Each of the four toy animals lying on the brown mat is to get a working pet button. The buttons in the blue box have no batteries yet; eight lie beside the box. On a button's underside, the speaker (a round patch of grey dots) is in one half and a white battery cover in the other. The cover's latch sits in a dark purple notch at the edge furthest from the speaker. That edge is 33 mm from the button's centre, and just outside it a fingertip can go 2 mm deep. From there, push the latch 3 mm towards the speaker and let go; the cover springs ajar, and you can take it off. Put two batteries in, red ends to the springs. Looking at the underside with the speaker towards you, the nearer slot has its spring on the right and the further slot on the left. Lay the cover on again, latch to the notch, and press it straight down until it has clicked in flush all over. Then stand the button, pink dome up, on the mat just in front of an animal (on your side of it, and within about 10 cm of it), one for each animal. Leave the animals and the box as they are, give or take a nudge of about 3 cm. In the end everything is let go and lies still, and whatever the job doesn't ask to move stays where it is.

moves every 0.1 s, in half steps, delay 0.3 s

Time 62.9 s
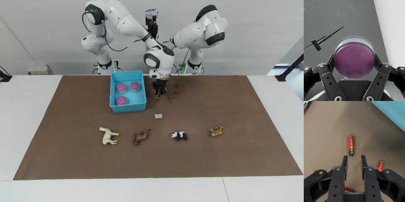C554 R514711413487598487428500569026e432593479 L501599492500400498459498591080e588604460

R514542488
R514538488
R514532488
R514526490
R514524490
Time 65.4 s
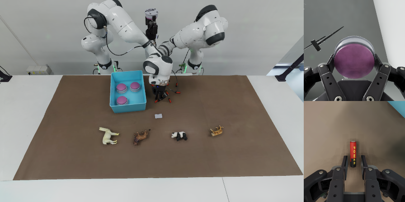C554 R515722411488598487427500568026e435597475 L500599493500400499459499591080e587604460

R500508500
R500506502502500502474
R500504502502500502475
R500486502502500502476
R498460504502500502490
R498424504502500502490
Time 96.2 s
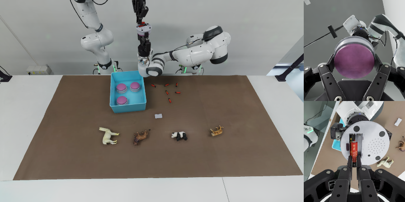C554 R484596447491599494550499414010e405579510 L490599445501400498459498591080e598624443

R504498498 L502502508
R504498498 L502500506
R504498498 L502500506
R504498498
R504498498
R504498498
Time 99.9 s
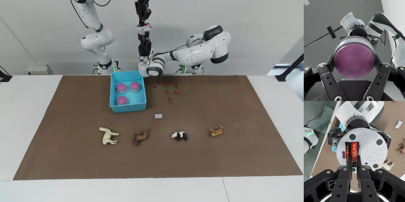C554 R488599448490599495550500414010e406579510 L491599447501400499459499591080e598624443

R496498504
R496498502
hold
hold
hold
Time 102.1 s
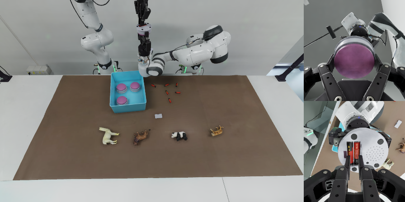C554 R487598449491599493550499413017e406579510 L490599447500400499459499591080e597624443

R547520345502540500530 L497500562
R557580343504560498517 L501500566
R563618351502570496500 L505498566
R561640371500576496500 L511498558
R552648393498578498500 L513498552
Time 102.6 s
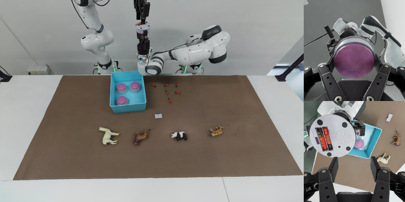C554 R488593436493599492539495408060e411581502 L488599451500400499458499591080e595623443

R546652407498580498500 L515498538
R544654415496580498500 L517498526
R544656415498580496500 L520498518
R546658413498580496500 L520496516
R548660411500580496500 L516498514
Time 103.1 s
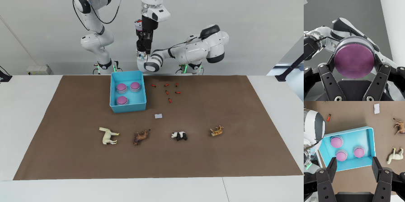C554 R498618412495600496490495401062e417584489 L486599459499400497458498591080e593623444

R552662411500580496500 L512498510
R554662409502578498500 L508496506
R558662409502578498500 L506496502
R558664411502578498500
R560666413500578498500
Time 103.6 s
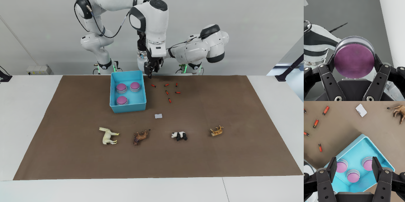C554 R504647396497600497440496420062e421588481 L488599461501400498459498591080e593623444

R558668425500578498500
R555672437502578498500
R549664459502564498500 L496502498
R543656475502552498500 L496502498
R534634489502534500500 L496502498
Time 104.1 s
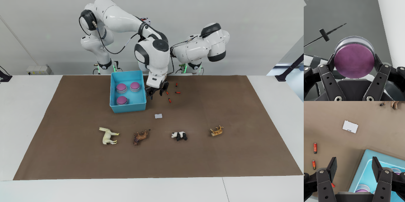C554 R510677381499600498408498460062e428598468 L489599462500400499458499591080e594621445

R526616501502520500500 L496502498
R522594506502510502500 L496502498
R520580508 L496502498
R520556508 L496502498
R522538508 L496502498
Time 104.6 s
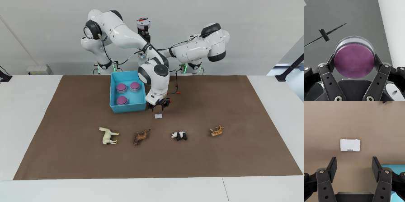C554 R513703375500600500401500488062e434606461 L489599462500400499458499591080e594621445

R522524506 L496502498
R520520506 L498502496
R518518504 L498502496
R514514500 L498502494
R508508494 L498502494
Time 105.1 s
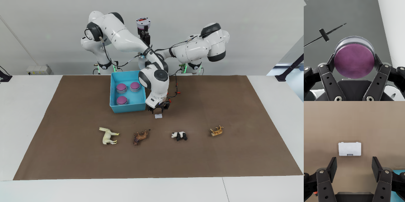C554 R513709376500600500401500489062e435608459 L489599462500400499459499591080e594621445

R504502490 L498502494
R502498490 L498502494
R500496494 L498502494
L498502494
R498498502 L498500496
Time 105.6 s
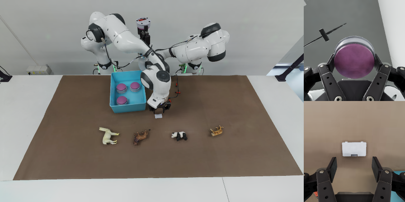C554 R515711377499600500401499489062e437610459 L489599462500400499459499591080e594621445

R496498504
R496500504
R496500504
R496500504
R498498502
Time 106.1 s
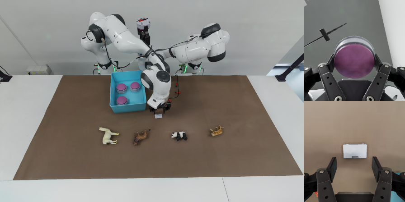C554 R516711376500600500401500489062e437610459 L489599461500400499458499591080e594622444

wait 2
R500516500
R500532500
R500544500
R500550500
R502546498
R504540498
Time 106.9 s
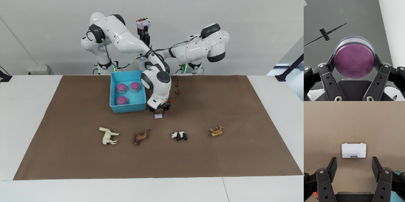C554 R515713376499600501401499489062e437611459 L489599461500400499459499591080e594622444

R502532498
R502526498
R502520498
R502518498
R500514498
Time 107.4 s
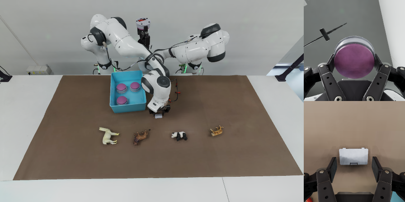C554 R515720377498600502401498489062e438614457 L489599461500400499459499591080e594622444

R500510498
R500508498
R500506498
R500506498
R500506500
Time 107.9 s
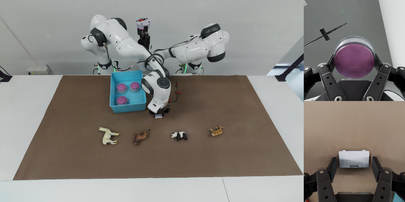C554 R515721377498600502401498489062e439614456 L489599461500400499459499591080e594622444

R498506502
R496502502
R496498502
R496496502
R498494502
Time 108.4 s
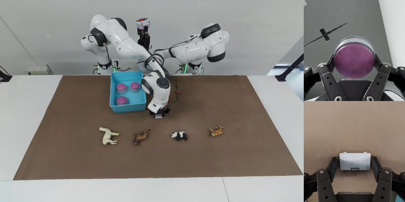C554 R516723376499600500401499489062e439614456 L489599461500400499459499591080e594622444

R498494502
R498494502
R498494502
R496494502
R496496502
R496498502
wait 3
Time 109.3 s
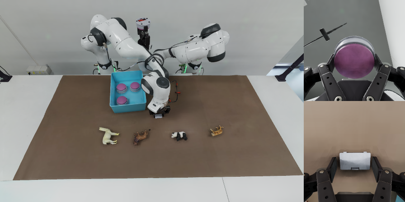C554 R516722376499600500401499489062e438614457 L489599461500400499459499591080e594622444

hold
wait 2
R502498500500500500468
R502498500500500500468
R502498500500500500470
R502498500500500500481
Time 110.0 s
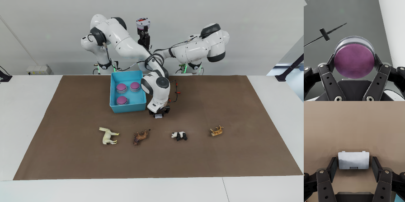C554 R515722376499600500401499489060e438614457 L489599461501400499459499591080e594622444

R500482500500500500481
R500462500500500500481
R500428502
R500398502
R500364504
R502340504502496500490
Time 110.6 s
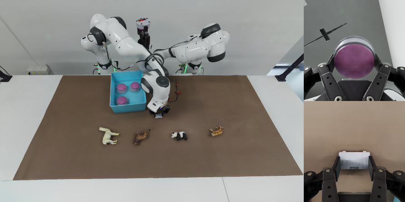C554 R516720376500600499401499489049e438612458 L489599461500400499459499591080e594622444

R502324512502492498490
R502320522504486498490
R497326542506482496490
R493332560506478496490
R486342576506476496490
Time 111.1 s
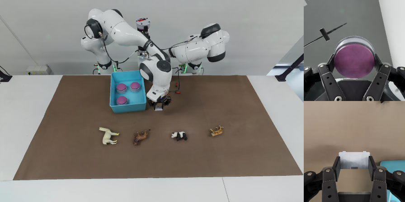C554 R514693376498600497401498489049e434604463 L489599461500400499459499591080e594622444

R482346590508476494490
R478348598508476494490
R474350603508474494490
R472354605508474494490
R472354605508474494490
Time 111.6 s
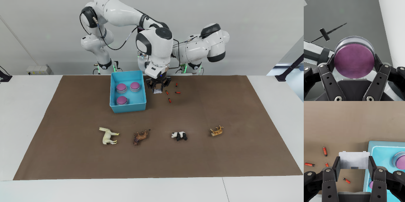C554 R510661387498600496402497480049e428594473 L489599461500400499459499591080e594622444

R472356605508474496490 L502500486
R474354603508474496490 L503500472
R480350600508474494490 L505500454
R484346598508472494490 L505500440
R484346596508472492490 L505502438
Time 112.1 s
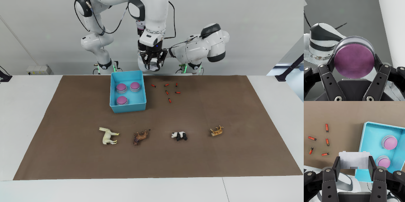C554 R502629407497600497405496469049e419586486 L489599460500400499459499591080e594622444

R484348596508472492490 L503504440
R480364606508472492490 L501506448
R476378616508472494490 L499508454
R474418619508476494490 L497508468
R472452619508478494490 L496508478
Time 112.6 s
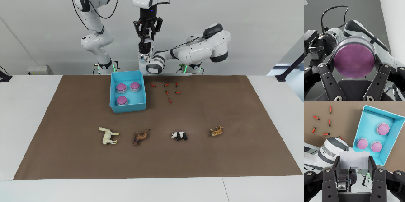C554 R496603423498600497408497460049e416583493 L490598451500400499459499591080e598622444

R472488605508482496490 L496510486
R472512593506486498490 L496510488
R477534572506488498490 L496510490
R487546554506490498490 L496510490
R497550532504490496490 L496510490
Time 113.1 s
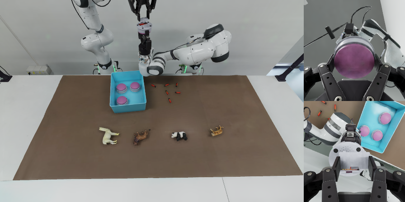C554 R490589443500600498412499453049e411581501 L491598448500400500459500591080e598622444

R504548518504490496490 L496508492e496522488
R506534512504490494490 L496506498e496520490
R508520510506490494490 L498502502
R508508508506490492490 L500500506
R508500506506490492490 L502498508
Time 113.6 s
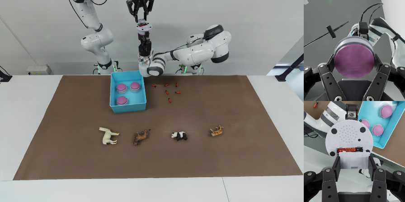C554 R487596450498600498412497453049e404579510 L490599446499400499458499591080e598623443

R510498506504490492490 L504496508
R510498506504490492490 L504496506
R506498504504492494490 L504498504
R502500502502494496490 L504498504
L502498502
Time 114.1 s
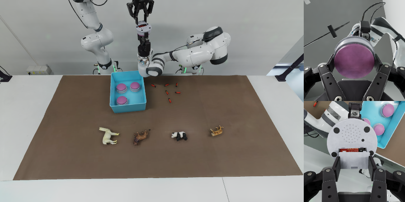C554 R487598451498600499412498452049e403579512 L490599446501400498459498591080e598625442

hold
hold
hold
hold
hold
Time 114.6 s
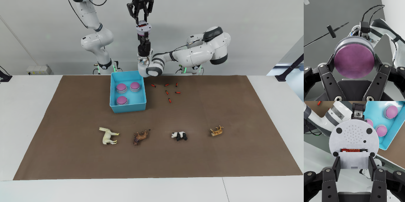C554 R487598451501600501414501449049e402579512 L490599446501400499459499591080e598625442

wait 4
R502502500
R502506498
R502510496
R502514494
R500512496
R500508498
R498502498
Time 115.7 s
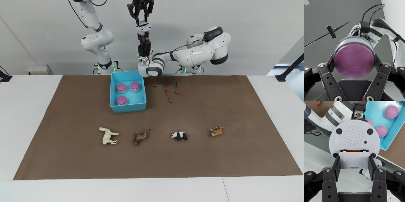C554 R488599451501600501414501449049e402579512 L490599446500400499459499591080e598625442

hold
hold
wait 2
R498500500500502500514
R498500500500500500510
R498500500500500500510
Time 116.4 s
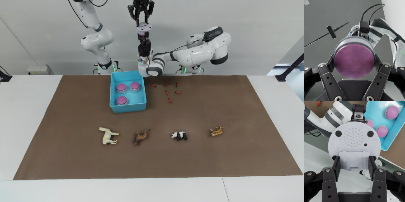C554 R488600451501600501414501449049e402579512 L490599446500400499459499591080e598625442

hold
hold
hold
hold
hold
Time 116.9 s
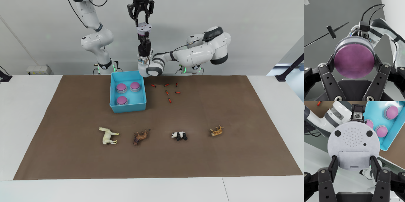C554 R488600450501600500414501449059e402579513 L490599446500400499459499591080e598625442

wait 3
R504490496
R506478492
R506478492
R506478492
R506484494500500500460
R506488496502500502460
R504490496502500502460
R504490496502500502471
R504492496502500502488
R506494494502500502495
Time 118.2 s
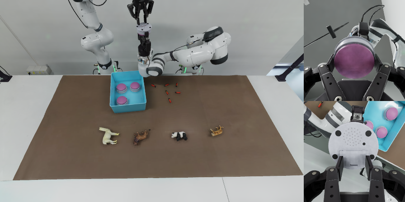C554 R488598450502600499414501449032e402579513 L490599446500400499459499591080e598625442

R508498494
R506500494
R504500496
hold
hold
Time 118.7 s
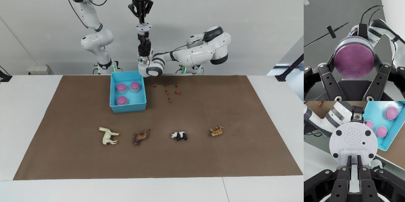C554 R488597450502600500414502449012e403579511 L490599446500400499459499591080e598625442

R496498502
R496500502
R496506502
R496514502
R496518502
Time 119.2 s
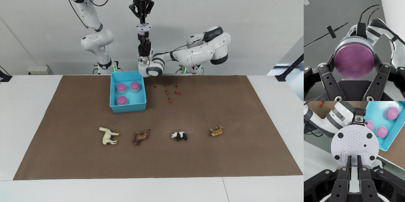C554 R489597449501600501414502448012e404579510 L490599446500400499459499591080e598625442

R496522504
R496526502
R496530502
R496534502
R494538504
R492544508
R490552510
R490548510 L502496500
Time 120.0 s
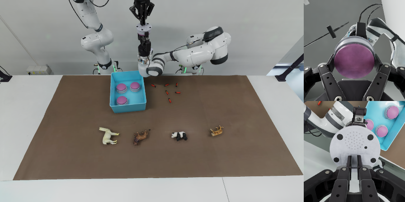C554 R489599449500600502414501449012e404579510 L490599446500400499459499591080e598625442

R490544510 L502494500
R490540510 L502492500
R490540510 L502490498
R490540508 L502490498
R490540508 L502490498
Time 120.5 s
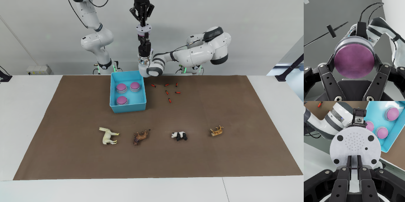C554 R489601450501600500414501449012e402579512 L490600446499400498459499591080e598625442

R490512508 L502490498
R492486506 L502492498
R478454498 L502492498
R466428489
R437440463 L498510498
R415460438 L496520500
R405486430 L494520500
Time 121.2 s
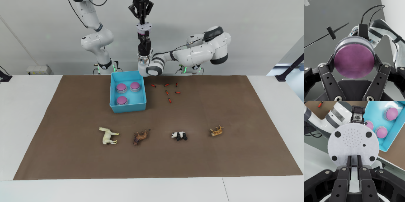C554 R487597450501600500414501449012e402579512 L490597446502400499458499591080e598625442

R403500434 L496520502
R413504450 L496516502
R421504464 L496510504
R430506479 L498504504
R436506485
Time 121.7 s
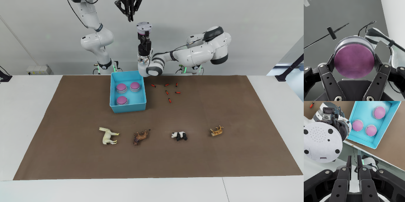C554 R473590440501600501413501451012e402579510 L490598446501400499458499591080e598625442

R454508495
R466510503
R476512508
R480514510
R480514508
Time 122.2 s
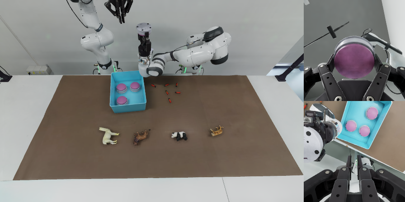C554 R464589434501600501413501451012e401579510 L490599446500400499458499591080e598625442

R480512508
R484512508
R490512504
R498512500
R502510496
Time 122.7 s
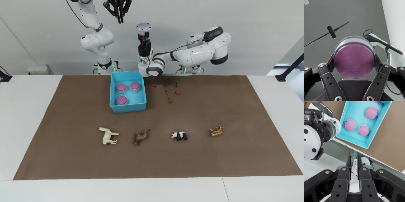C554 R462589435501600501413501450012e400579511 L490599446500400499459499591080e598625442

R506508496
R506502496
R506498498
R504496498
R504496498
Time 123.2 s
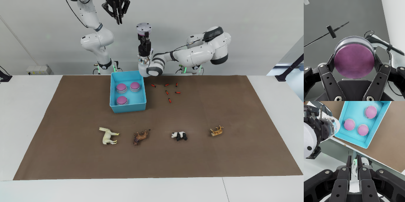C554 R461591435501600500414501449012e398579514 L490599446500400499459499591080e598625442

R504496498
R502496498
R502496498
R502496498
R502496498
R502496498
R502496498
R502498498
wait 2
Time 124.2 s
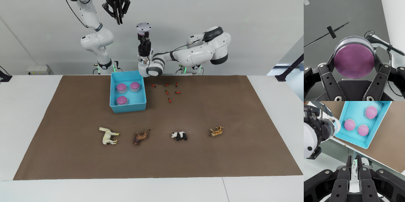C554 R461591435501600500414501449012e398579514 L490599446501400499459499591080e598625442

hold
L502486506488492494490
L506472514476482486490
L509474526458468477490
L509480538443456469490
L511500550431450467490
L511518558425448466490
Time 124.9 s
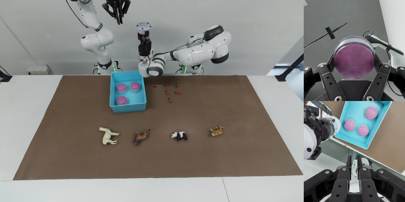C554 R461591435501600500414501449012e398579513 L490597446499400503456503590080e600622444

L513540558423448470490
L515556552423450472490
L521572542420452478490
L527582533420454480490
L536592519416458486490
